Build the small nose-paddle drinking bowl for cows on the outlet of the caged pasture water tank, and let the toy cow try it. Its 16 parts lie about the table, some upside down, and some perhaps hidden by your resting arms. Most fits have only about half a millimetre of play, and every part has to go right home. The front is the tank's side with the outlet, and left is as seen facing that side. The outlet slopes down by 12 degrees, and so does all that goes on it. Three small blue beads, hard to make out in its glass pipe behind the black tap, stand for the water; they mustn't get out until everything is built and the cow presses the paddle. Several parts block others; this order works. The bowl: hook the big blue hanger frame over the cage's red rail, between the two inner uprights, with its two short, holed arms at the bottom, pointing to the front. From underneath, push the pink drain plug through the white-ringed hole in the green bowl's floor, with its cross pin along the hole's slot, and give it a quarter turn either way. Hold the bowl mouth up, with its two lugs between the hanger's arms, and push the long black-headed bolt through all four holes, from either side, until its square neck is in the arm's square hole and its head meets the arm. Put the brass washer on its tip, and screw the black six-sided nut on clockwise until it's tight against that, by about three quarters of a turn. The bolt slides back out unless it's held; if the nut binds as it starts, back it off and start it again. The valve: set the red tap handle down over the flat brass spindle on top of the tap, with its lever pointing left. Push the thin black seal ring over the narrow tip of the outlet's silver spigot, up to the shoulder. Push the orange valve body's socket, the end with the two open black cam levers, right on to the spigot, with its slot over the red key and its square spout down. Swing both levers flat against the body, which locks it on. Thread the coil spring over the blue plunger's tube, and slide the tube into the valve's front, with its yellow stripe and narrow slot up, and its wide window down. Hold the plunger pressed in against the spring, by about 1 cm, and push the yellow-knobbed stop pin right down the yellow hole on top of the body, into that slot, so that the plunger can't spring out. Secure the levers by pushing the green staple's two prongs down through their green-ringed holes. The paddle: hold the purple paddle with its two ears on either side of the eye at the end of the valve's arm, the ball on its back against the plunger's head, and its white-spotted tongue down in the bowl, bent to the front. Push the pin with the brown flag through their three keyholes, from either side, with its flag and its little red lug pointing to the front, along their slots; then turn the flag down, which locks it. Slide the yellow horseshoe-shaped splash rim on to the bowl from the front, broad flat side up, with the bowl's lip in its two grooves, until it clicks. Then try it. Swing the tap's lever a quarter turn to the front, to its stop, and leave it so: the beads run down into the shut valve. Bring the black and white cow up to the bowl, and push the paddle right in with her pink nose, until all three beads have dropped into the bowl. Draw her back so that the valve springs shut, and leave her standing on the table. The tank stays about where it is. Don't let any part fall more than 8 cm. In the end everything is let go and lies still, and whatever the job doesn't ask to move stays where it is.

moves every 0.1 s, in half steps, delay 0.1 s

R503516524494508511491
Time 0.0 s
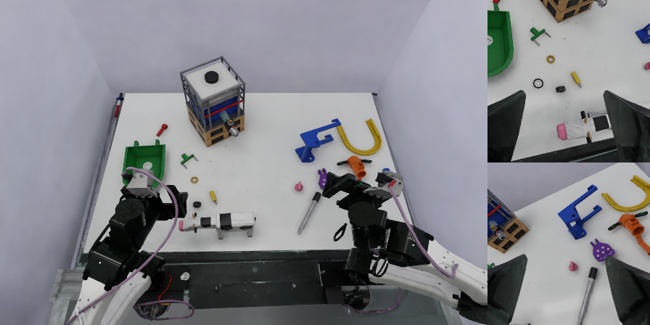C559 R576677346509512599592537487093 L455690342522533592595473487093

R507530548489514523491
R507544570485516536484
R493550581485506544490
R473532561492492539493
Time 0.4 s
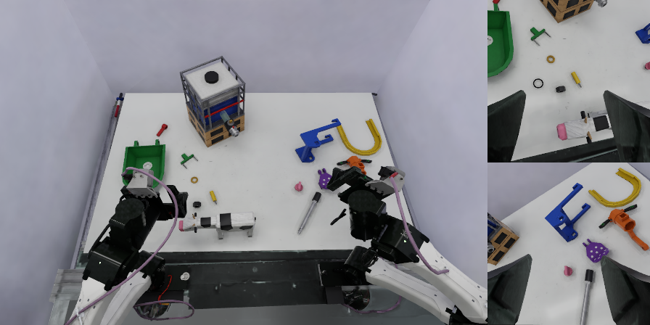C559 R582684354522522595585543470075 L455690342522533592595473487093

R465526565497484544490
R462520570502480547490
R473516563503484542493
R476518569504480544490
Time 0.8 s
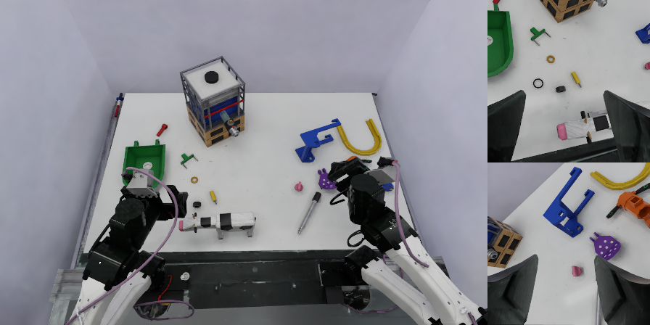C559 R582692363518532593577555466066 L455690342522533592595473487093

R469512572507472548491
R475512579508470554485
R475514581508468554491
R466506577512462555487
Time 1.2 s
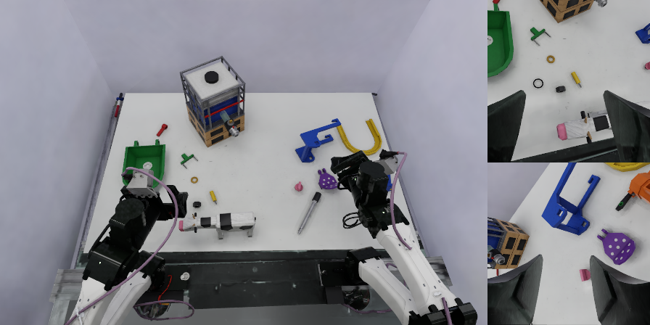C559 R583700373506540591565568466048 L455690342522533592595473487093

R467496573516460554493
R470486568518458551488
R473484563519458549493
R475476561521458547490
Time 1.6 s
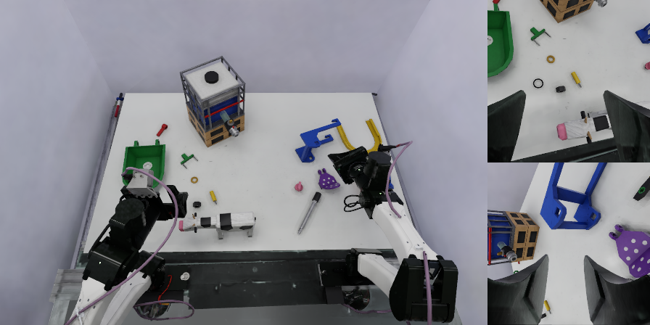C559 R583709383484544588550581469035 L455690342522533592595473487093

R478472558523458546494
R482466557524458544500
R487454560530458543500
R491450561533456540500
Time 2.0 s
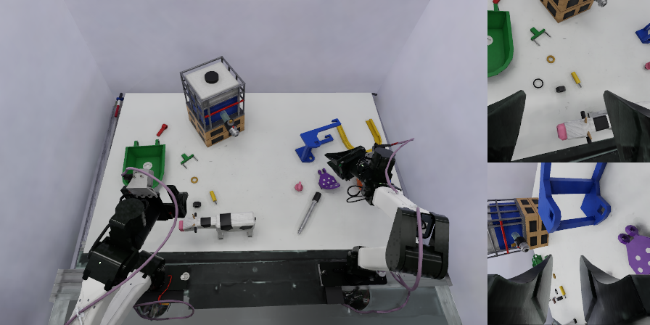C559 R582716389462541583533590471030 L455690342522533592595473487093

R492454557533456538500
R495458550533454536500
R496462546532454534500
R497464540532452532500
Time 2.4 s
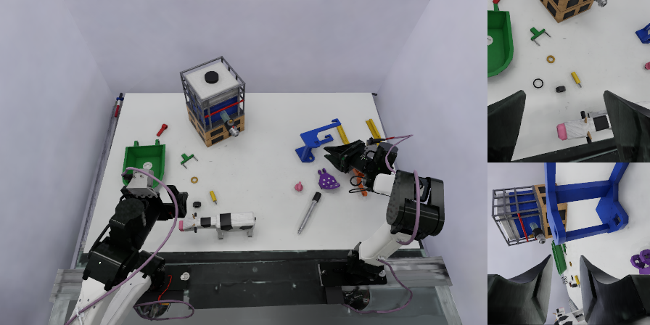C559 R582719398442527577517596479030 L455690342522533592595473487093

R497468533531454528500
R497466521527460521500
R492468512525470513500
R491470506522478505500
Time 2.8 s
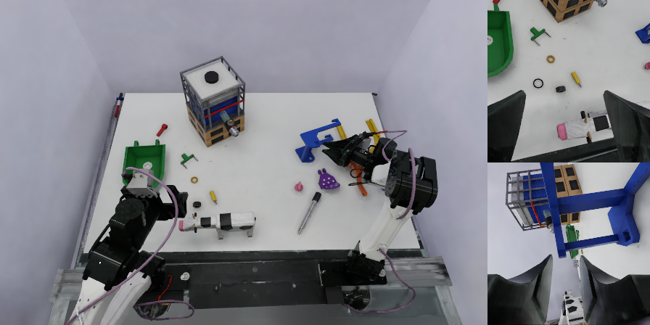C559 R581720403428514568506599486030 L455690342522533592595473487093

R492476508521484503500
R492484510517486502500
R490488512516488500500
R490488512515490501500
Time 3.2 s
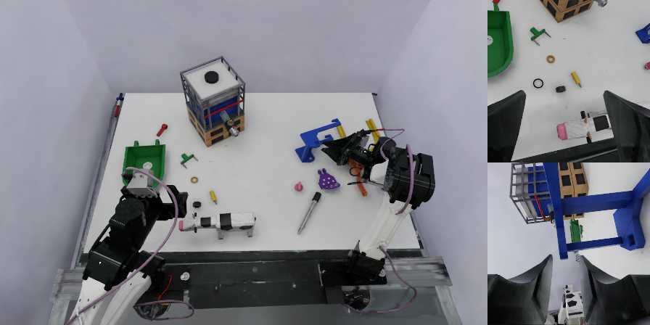C559 R581721404425510565504599489030 L455690342522533592595473487093

R488486511514490499500
R490484508514490499500
R491482504514490499500
R495480503514492499500
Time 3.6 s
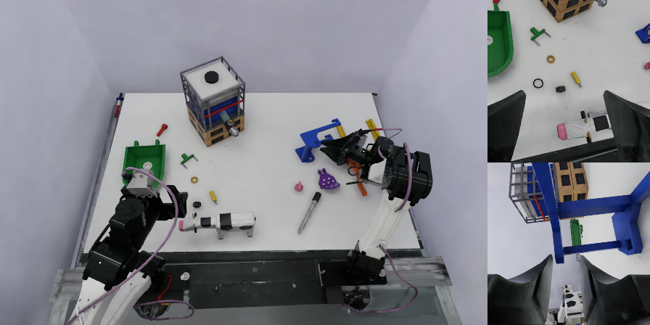C559 R580722405424509564503599490030 L455690342522533592595473487093

R495480503512492499500
R495480503512492497500
R495482503512492497500
R496484501510494498500
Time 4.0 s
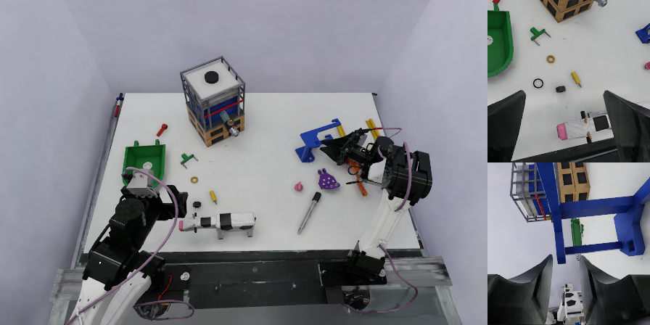C559 R580720406423507563503600492030 L455690342522533592595473487093

R496490499508496498500
R498496498
hold
hold
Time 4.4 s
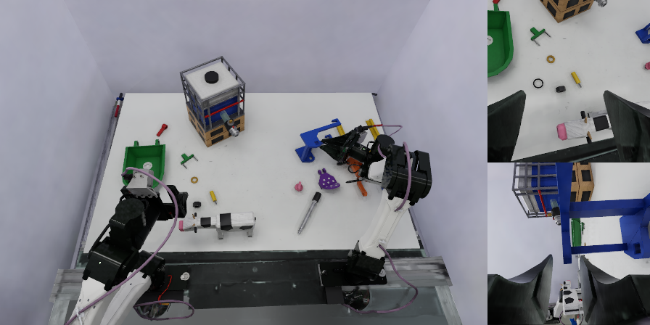C559 R579719405422506562504600496030 L455690342522533592595473487093

hold
hold
R490500508502502500500
R481500515504502499500
R477500517506502499500
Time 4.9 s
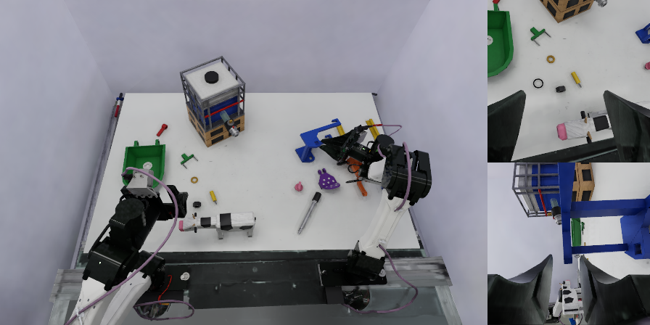C559 R578719405421505561504600497030 L455690342522533592595473487093

R480498523504504499500
R489498523502506500500
R495496524502508500500
R495498522500508500500
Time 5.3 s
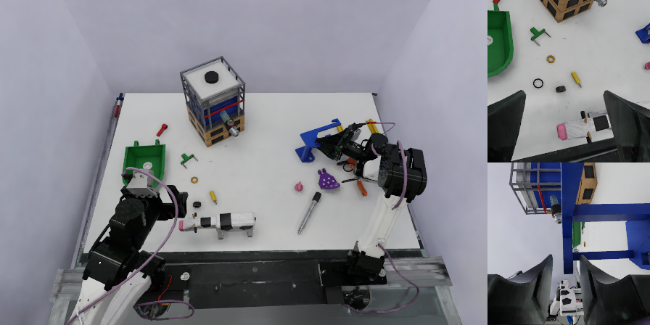C559 R574719407420504560505600500030 L455690342522533592595473487093

R495502522498508500500
R493502522498508500500
R496502519498508500500
R501502514498508500500
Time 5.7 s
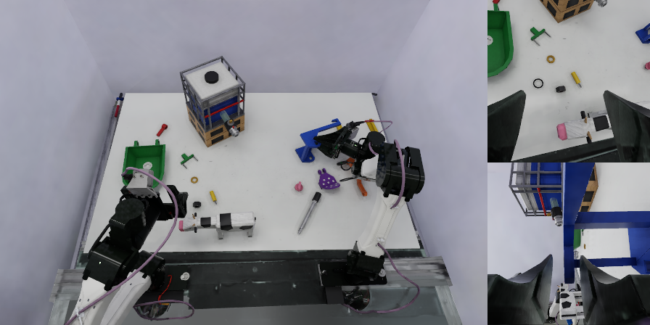C559 R572719409420504560505600500030 L455690342522533592595473487093

R505500511498508500500
R507500511500506500500
R507500511500506500500
R506500509500506500500
R506500507498506500500
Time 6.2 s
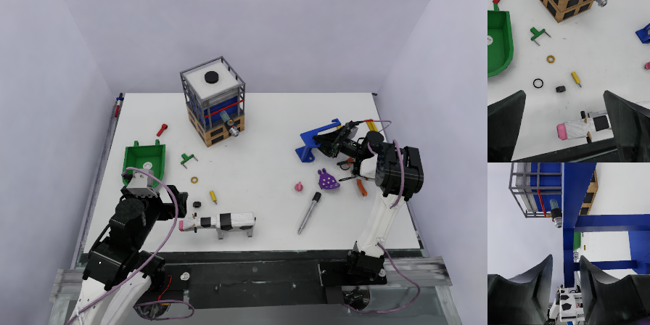C559 R572719409421504561505600500030 L455690342522533592595473487093

R503500505
R503500503
hold
hold
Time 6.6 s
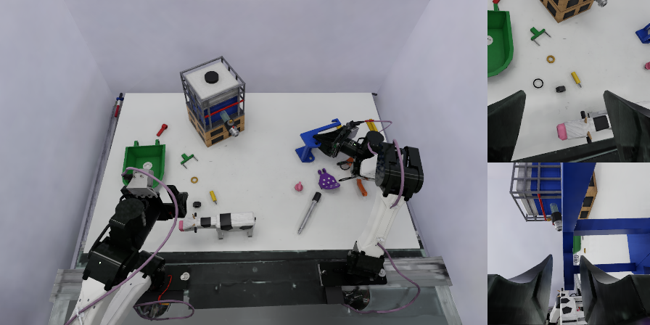C559 R573719410422504562505600499030 L455690342522533592595473487093

hold
R502500498500500500470
R500500498500500500470
R500500498500500500482
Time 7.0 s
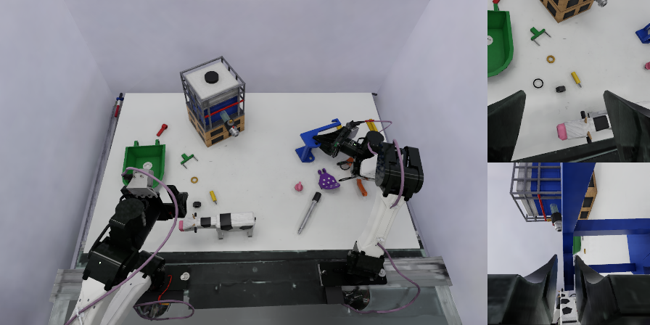C559 R573719410422505563505600499011 L455690342522533592595473487093

R500500498502500500490
R500500498502500500490
R500500498502500500490
R500490498
R500478498
R500456498
R499432496
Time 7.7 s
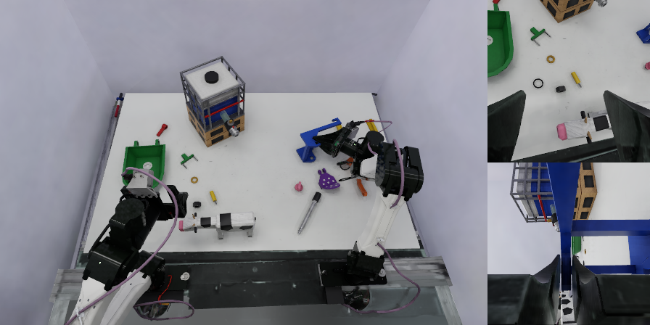C559 R573719411422505563505600498011 L455690342522533592595473487093

R500434498
R500440498
R500460498
R500474498
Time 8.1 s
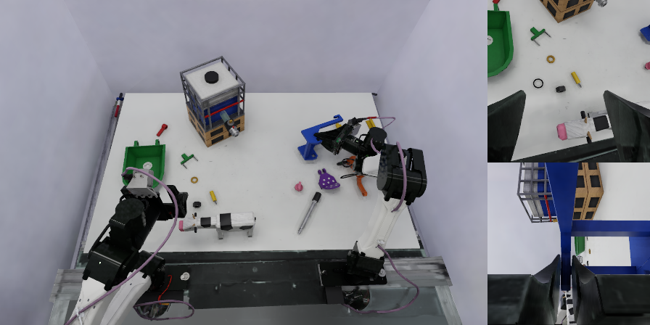C559 R573714410422505563504600497010 L455690342522533592595473487093

R500474500
R500472500
R500472500
R500474500
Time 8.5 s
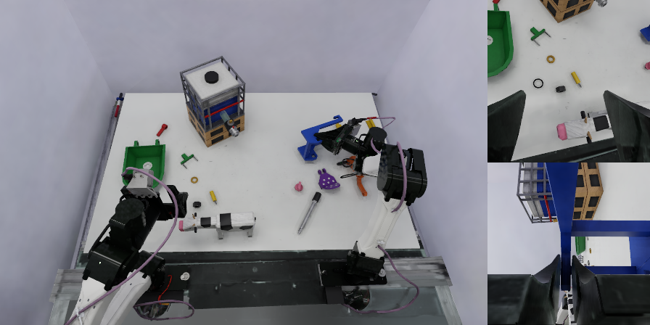C559 R573713410422505563504600497010 L455690342522533592595473487093

R500482500
R500494500
hold
hold
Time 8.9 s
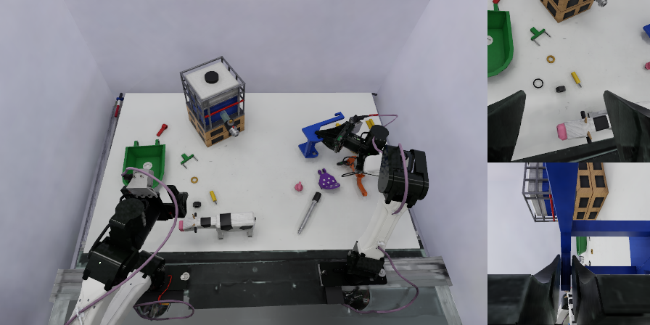C559 R573710410423504563505600499010 L455690342522533592595473487093

hold
R474494492495500497490
R445488484489502496490
R421480475487502495490
R435488474489502496490
R437502475498504484490
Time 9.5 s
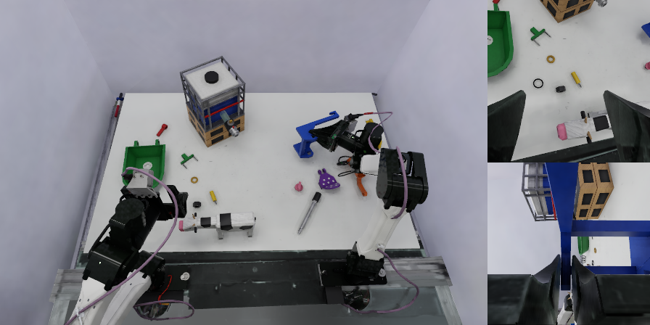C559 R562705407421507561507600497010 L455690342522533592595473487093

R442516478507508474490
R457524483507510476490
R451518480516504470490
R453518484521504467490
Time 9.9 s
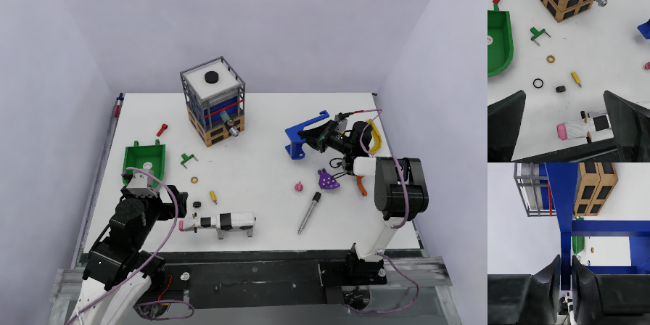C559 R554704404423512562516599502010 L455690342522533592595473487093

R453526482526504459490
R451524480529504457490
R448526479531500454490
R453530482531500454490
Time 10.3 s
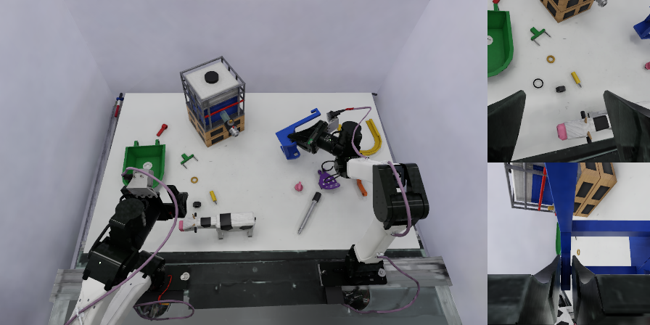C559 R545704401425517564533593515010 L455690342522533592595473487093

R457536483530500452490
R457540483530500450490
R457542481530498448490
R457540481530498448490
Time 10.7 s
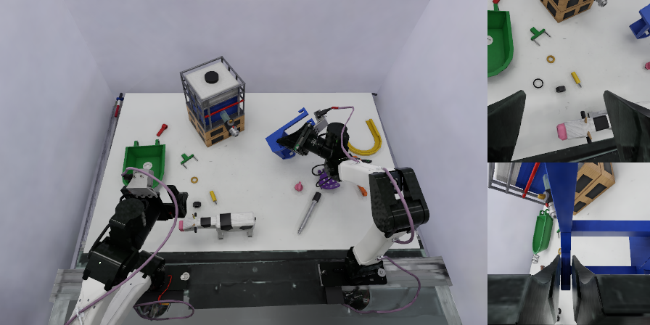C559 R536707398427523565551581529010 L455690342522533592595473487093

R457540483530498448490
R458538487530498448490
R459536491530496448490
R459530493530496448490
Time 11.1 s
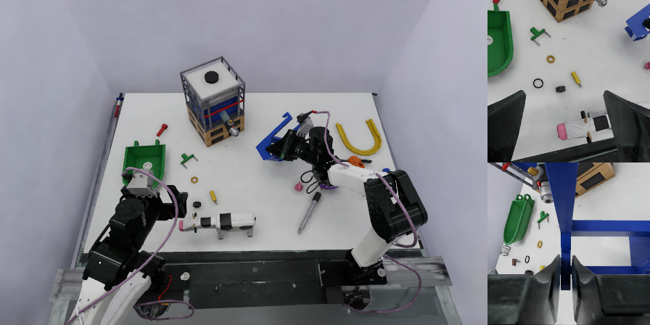C559 R527713393430533564566563540010 L455690342522533592595473487093

R459522499532496450490
R456516504534496451490
R455518508534496449490
R455524508531496448490
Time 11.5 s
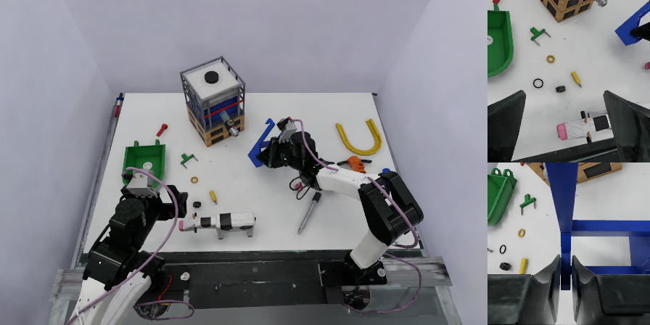C559 R519715389434539564575542551010 L455690342522533592595473487093

R451536509529496446490
R449548509525498445490
R441558513517504447490
R436558516512510450490
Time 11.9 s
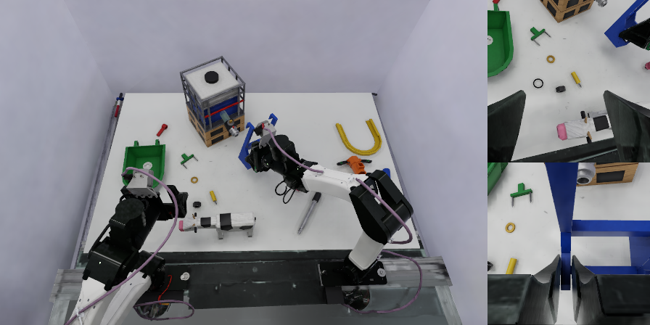C559 R508718388440546566579518559010 L455690342522533592595473487093

R445550520509514459490
R454544535506516470490
R465540547503518477490
R482532547500518484490
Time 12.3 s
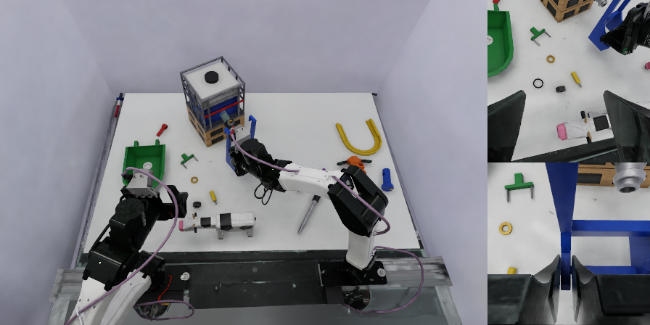C559 R496722389448552568581505558010 L455690342522533592595473487093

R491528551501514487490
R496524546500510490490
R491520551503508493490
R497522544503508493490
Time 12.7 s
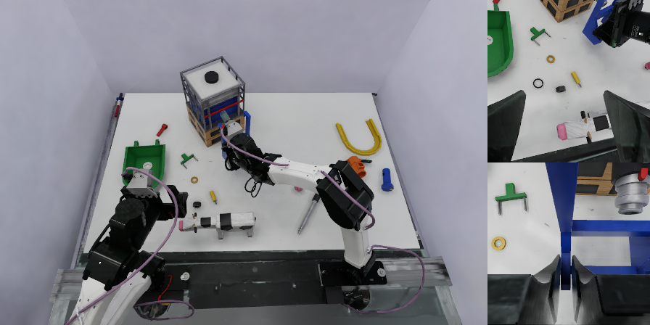C559 R492723395452553570583503556010 L455690342522533592595473487093

R503522542503508493490
R498512546505506497490
R496508546505506497490
R495506544505506497490
